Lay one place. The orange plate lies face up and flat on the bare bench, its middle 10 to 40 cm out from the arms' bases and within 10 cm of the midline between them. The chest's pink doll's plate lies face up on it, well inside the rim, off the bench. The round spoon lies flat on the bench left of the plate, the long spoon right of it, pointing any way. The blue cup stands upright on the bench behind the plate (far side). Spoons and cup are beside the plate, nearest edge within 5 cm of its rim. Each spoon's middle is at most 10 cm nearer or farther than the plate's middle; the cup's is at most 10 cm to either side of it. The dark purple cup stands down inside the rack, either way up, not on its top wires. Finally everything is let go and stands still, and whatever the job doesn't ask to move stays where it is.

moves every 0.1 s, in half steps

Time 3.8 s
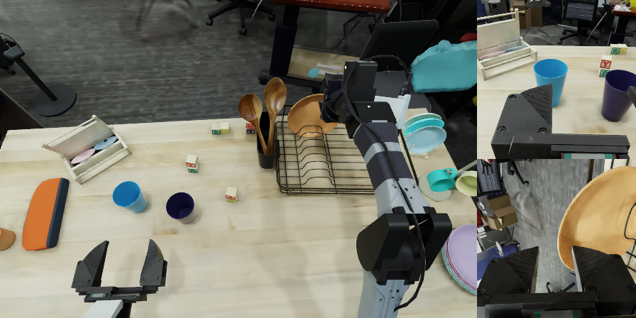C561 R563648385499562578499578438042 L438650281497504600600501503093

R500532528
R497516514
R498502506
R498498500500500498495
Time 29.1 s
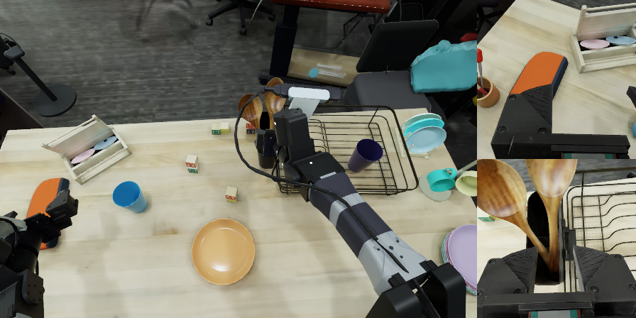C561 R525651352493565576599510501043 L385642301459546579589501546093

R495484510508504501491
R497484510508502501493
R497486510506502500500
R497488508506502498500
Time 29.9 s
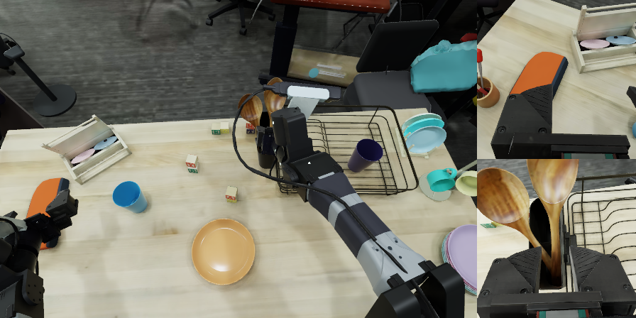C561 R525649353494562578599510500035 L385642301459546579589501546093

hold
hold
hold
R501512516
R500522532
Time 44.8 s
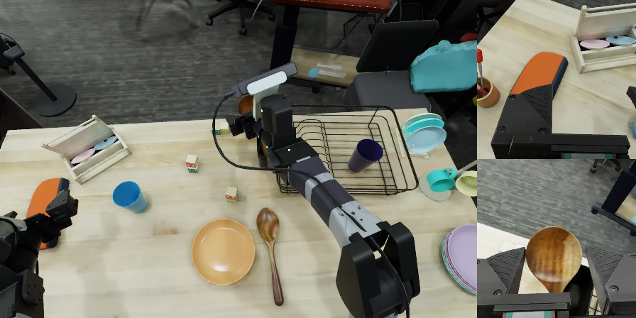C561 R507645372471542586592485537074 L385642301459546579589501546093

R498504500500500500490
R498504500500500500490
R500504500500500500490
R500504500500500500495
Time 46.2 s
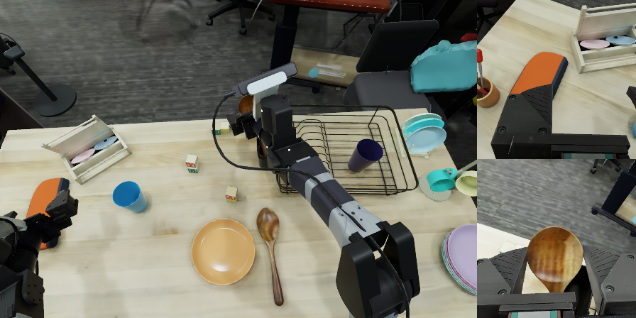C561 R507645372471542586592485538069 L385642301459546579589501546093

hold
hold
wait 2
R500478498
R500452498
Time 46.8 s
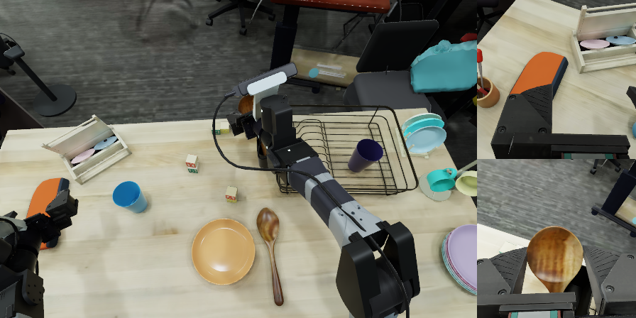C561 R507645372471541586592485537069 L385642301459546579589501546093

R500416498
R500382498
R500358496
R503358492
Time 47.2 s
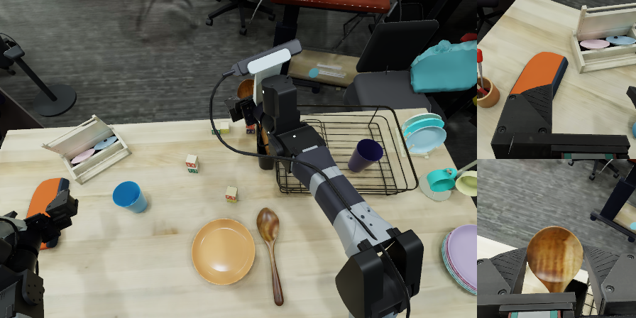C561 R507628374471539587592486537069 L385642301459546579589501546093

R503374486
R501394480490502495500
R477446436478504494500
R454488394469506492500
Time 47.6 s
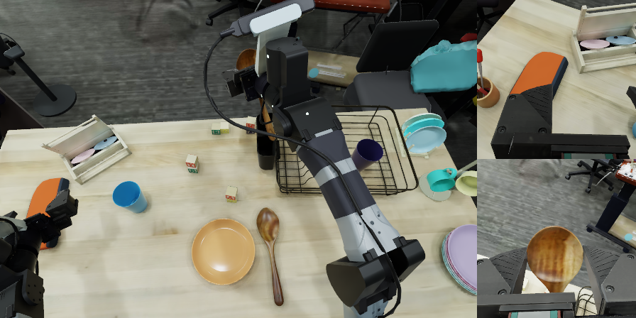C561 R505610373471538588592486537069 L385642301459546579589501546093

R429528352461510491500
R416522331462512493500
R431502326470516496500
R452484336476522498500
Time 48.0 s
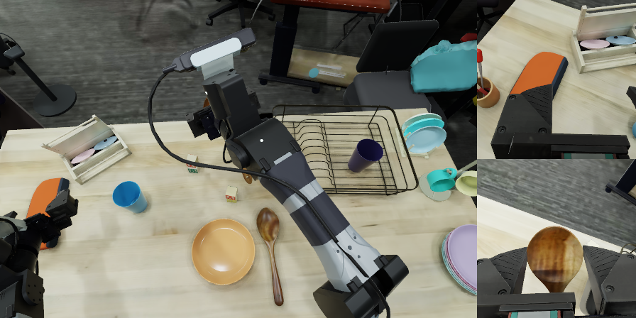C561 R487622353472557577590488541069 L385642301459546579589501546093

R467500353476528500500
R472524364472532498500
R473558376468532498500
R474580388466532496500
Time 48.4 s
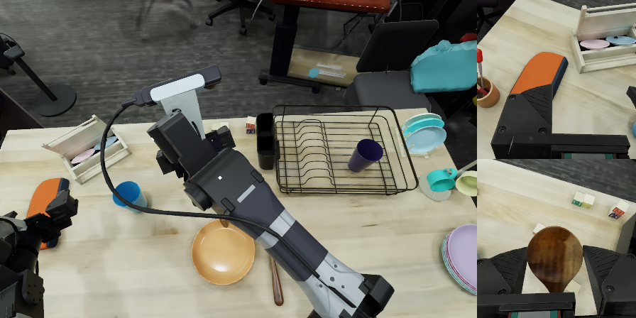C561 R473629329478569569593493536069 L385642301459546579589501546093

R473602406466532496500
R472624416462532493500
R470630418462532493500
R468622415464530493500
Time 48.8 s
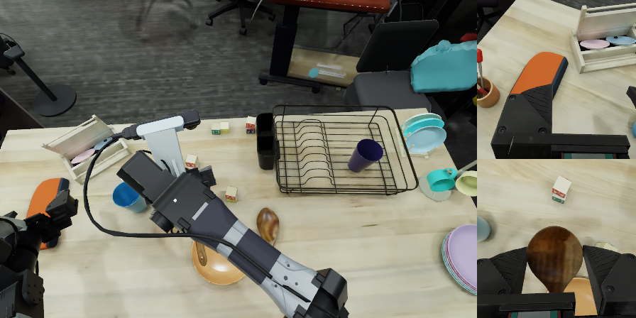C561 R464652315488583555596496527069 L385642301459546579589501546093

R466608417466528496500
R464598419468526500500
R475594434468526502500
R486598445468524500500
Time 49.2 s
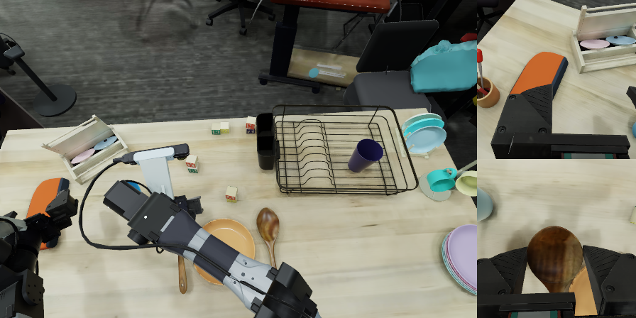C561 R457673305495591541599498517069 L385642301459546579589501546093

R501588464470522498500
R508576477474518498500
R511552483482514499500
R511532487488510501500
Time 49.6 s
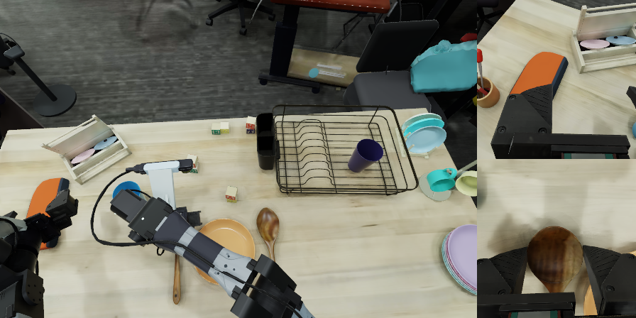C561 R455688301497595530599499511069 L385642301459546579589501546093

R513518493494508500500
R516516495496506498500
R516502497498504498500
R516496497
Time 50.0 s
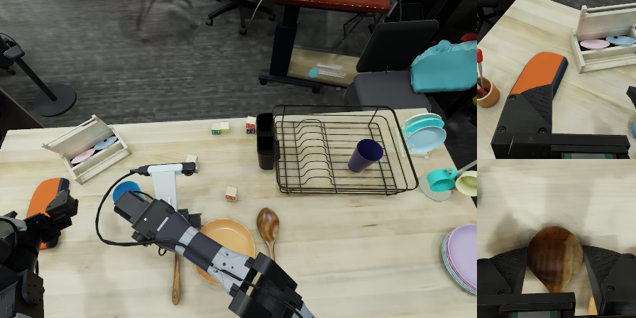C561 R455691301497596528600501509069 L385642301459546579589501546093

R516496497498504496500
R516496497498504496500
R516496497498504496500
R516496497498504496500
R516496497498504496500
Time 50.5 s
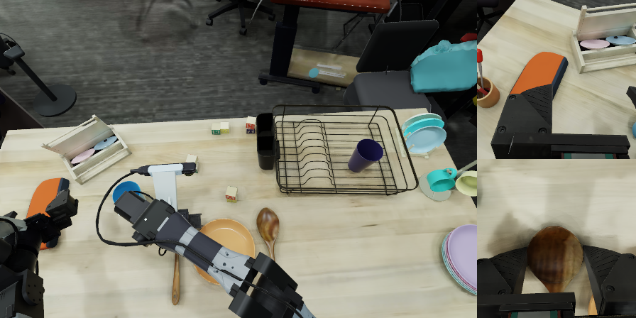C561 R455691301496596528600501509069 L385642301459546579589501546093

R516496497498504496500
R516496497498502496500
R514496497498502494500
R512496497
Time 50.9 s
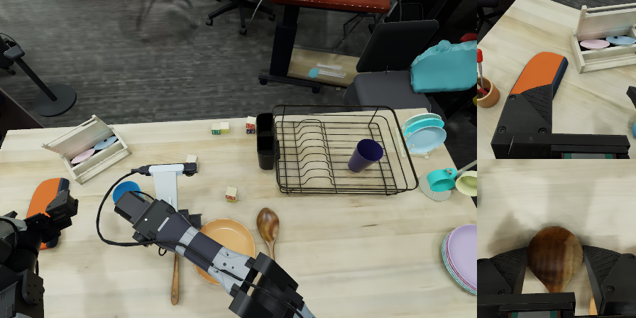C561 R455691301496596529600502508069 L385642301459546579589501546093

R512496499
R510496499
R508496499
R504496500
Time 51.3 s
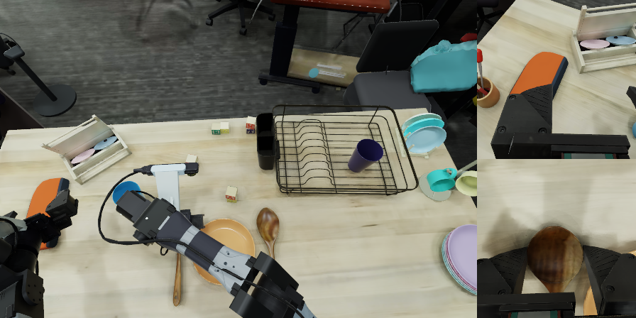C561 R457691300499596527600499507069 L385642301459546579589501546093

R496496502
R490496505
R485496509504498504500
R485496509504498504500
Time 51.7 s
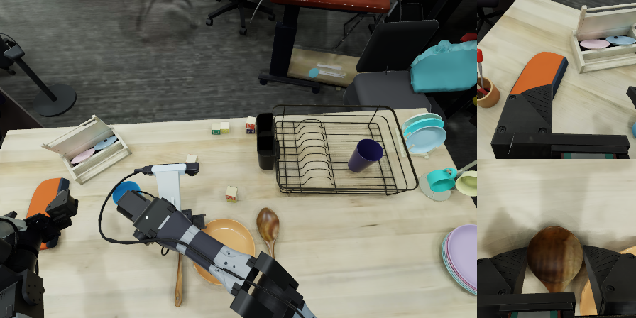C561 R458691300500596526600498507069 L385642301459546579589501546093

R488498505
R494502502
R496506500
R498506500
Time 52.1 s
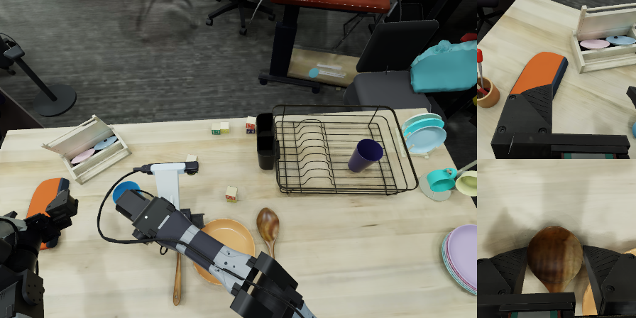C561 R457690301499596527600499507069 L385642301459546579589501546093

R498504500
hold
hold
hold
hold
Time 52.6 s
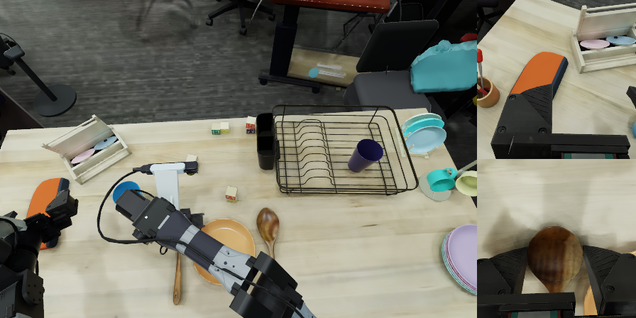C561 R457691301499596527600499507069 L385642301459546579589501546093

R502500498500500500514
R502500500500500500512
R502500498500500500508
hold
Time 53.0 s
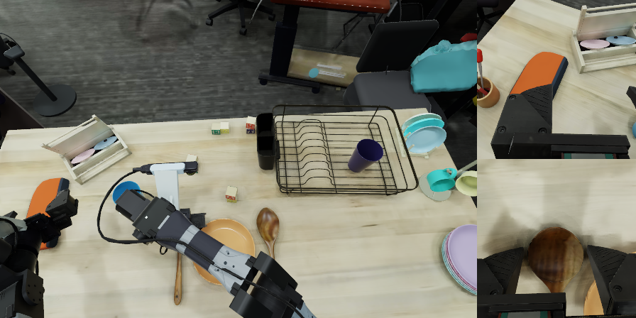C561 R457691301499596527600499507081 L385642301459546579589501546093

hold
hold
R498466498
R498440498
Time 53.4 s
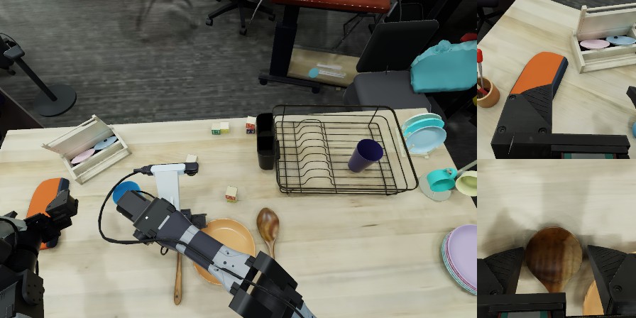C561 R457691301500596527600498507081 L385642301459546579589501546093

R508406497504498502500
R522386496506498502500
R557406490508494499500
R579406494514492501500
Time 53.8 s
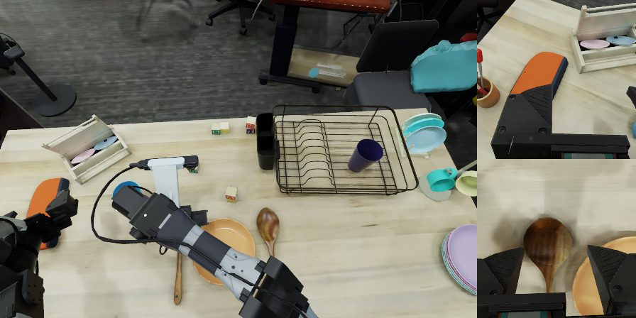C561 R461681299500596528600497509081 L385642301459546579589501546093

R602404499524488506500 L522508504494506498500
R605400518535486513500 L546518507490512495500
R614400530543484517500 L577530510483518491500
R618400535547482519500 L603538512477524490500
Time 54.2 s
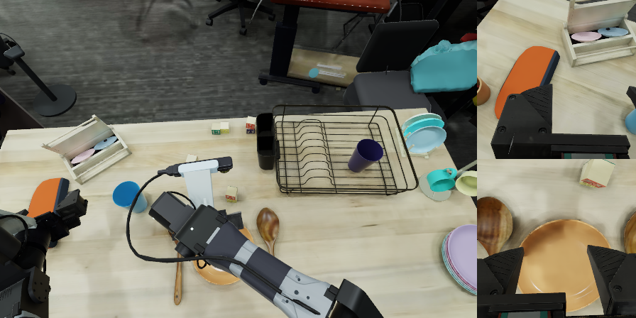C561 R485671296499593537599495516081 L392646303465551578592501540093

R622404531549484520500 L616542508473526490500
R626408529549486520500 L614540504473526490500
R629414523549490518500 L606536504473522492500
R629420517547492515500 L602532503474520494500
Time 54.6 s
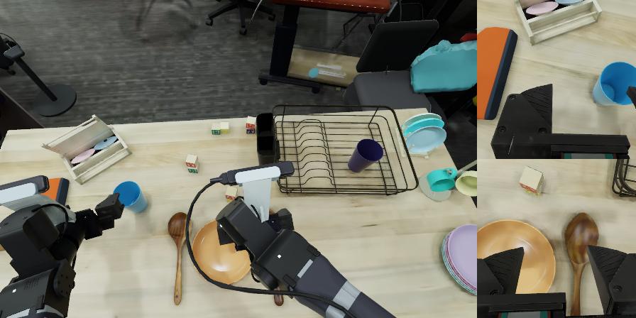C561 R510661296492584554598498519081 L411652305481562576597501524093

R630426512547496513500 L588532502474518494500
R630432508545496511500 L574536501474514494500
R616440504541496511500 L550532498478508494500
R600444503537494511500 L536524497482504497500
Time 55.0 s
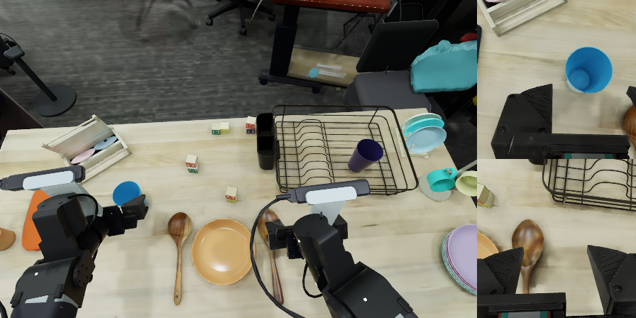C561 R537655295493572569599497513081 L423656306489570571599501514093

R572450503531490510500 L518514495488500499500
R554456504527488510500 L510506497492500499500
R528462506522484508500 L502502496
R512468505518484507500
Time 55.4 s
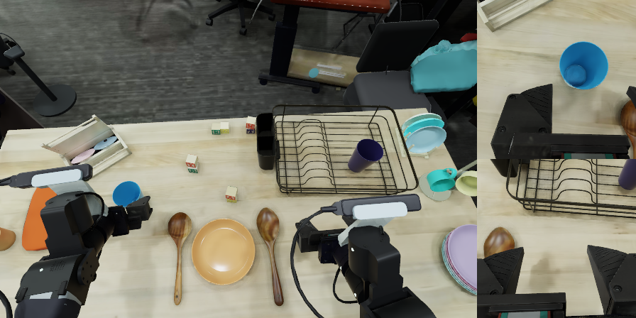C561 R551651294494565576599498510081 L425658306490572569599502512093

R489472507516484507500
R479474509514484507500
R475476510511486509500
R479474511511490509500
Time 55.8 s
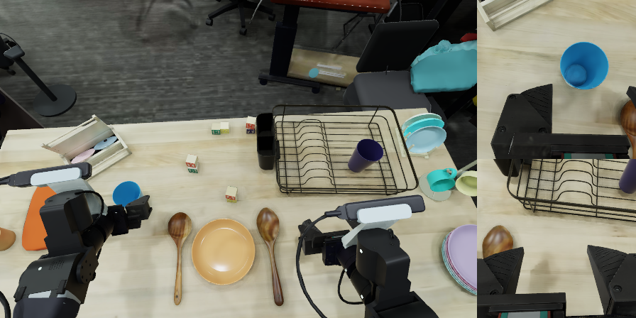C561 R551651293492564576599497513081 L425657306490573568599502513093

R481474511511492509500 L502504498
R483474511511492509500
R485476509510494507500
R491484507508496505500
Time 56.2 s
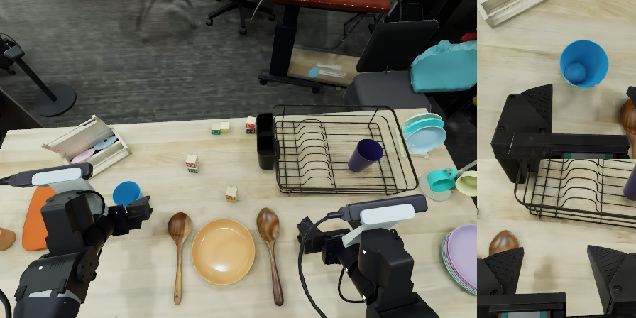C561 R550649294488561578599500516081 L425658306490573567599502513093

R494490504
R498496502
hold
hold
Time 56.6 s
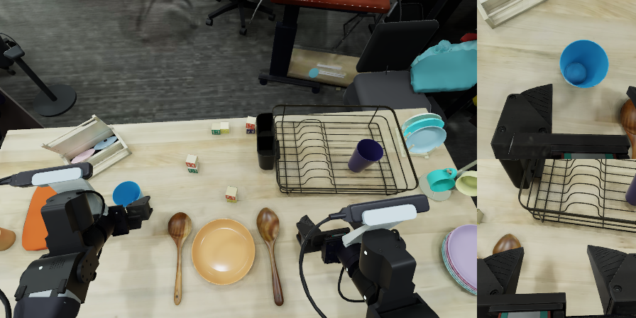C561 R549648295486559579599500517081 L425658306490573567599502513093

hold
R502504498
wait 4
L497516516
L496532530
L493546546
L492550552
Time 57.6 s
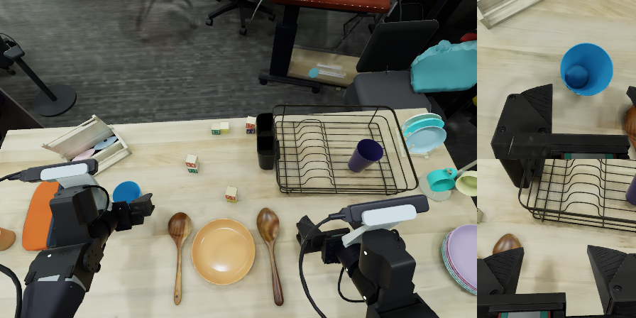C561 R549648295486559579599500517081 L425663310490575566599502513093

L492546552506500500500
L492540552508500501500
L493532544508500501500
L495526536506500500500
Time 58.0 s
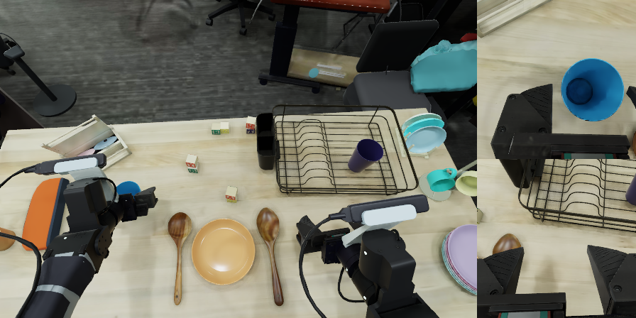C561 R549648295486559579599500517081 L424671317490575566599502513093

L496514522506500500500
L499504514
L499498508506500500495
L500500504504500500495
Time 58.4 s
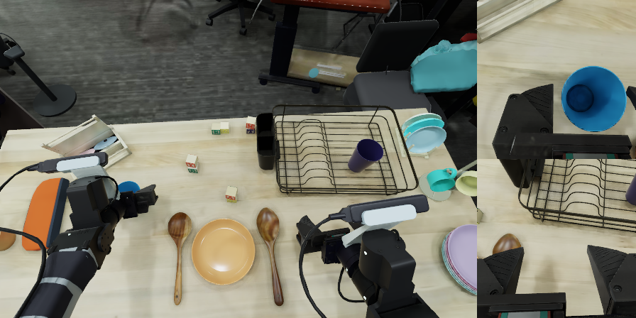C561 R549648295486559579599500517081 L423671319490573567599502513090

L500502502502500500491
L500504500500500500491
L500506498500500500491
L500506498500500500491
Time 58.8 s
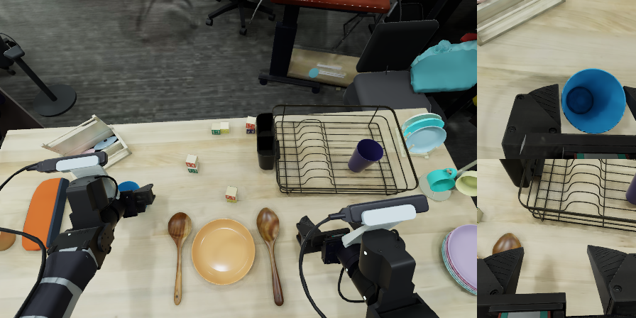C561 R549648295486559579599500517081 L423671319490572568599502513077

L500508496500500500491
L500508494498500500491
L502510494496500500495
L501510492496500500495
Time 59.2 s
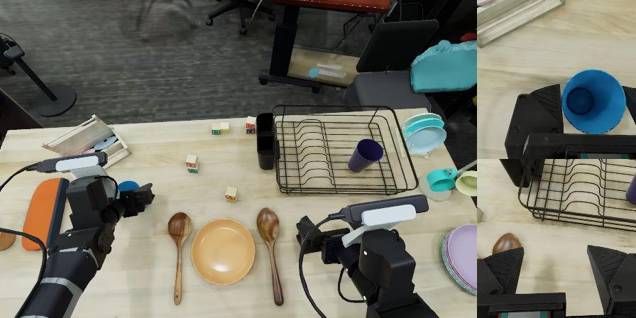C561 R549648295486560579599500517081 L423671320490572569599502513075

L503510492496500500495
L500508494496500500506
L500508494
L500508494
L500508494
L500508494
L500508494
L500508494
L500508494
L500508494
L500508494
L500508494
L500508494
L508484495
L517460493
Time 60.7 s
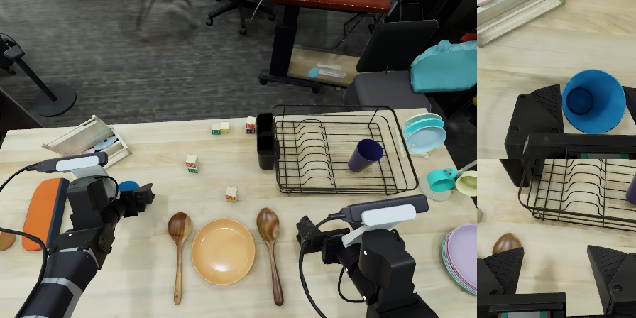C561 R549648295486560579599500517081 L423671320489572568599502513075

L532424494
L542388497500502498500
L574368507508514499500
L597356517518522499500
